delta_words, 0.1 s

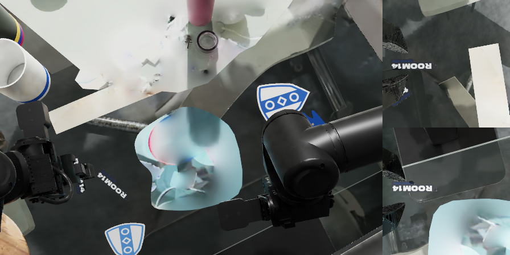R 169 938 -8, 0 100 0, -20 0 98, 37. L -251 950 42, -1 100 0, 96 0 27, 37. Camera 981, 0 99 16, 100 0 0

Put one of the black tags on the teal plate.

R right 0 tipaway 0 close 1 L right 1 down 5 near 1 tipaway 0 close 1
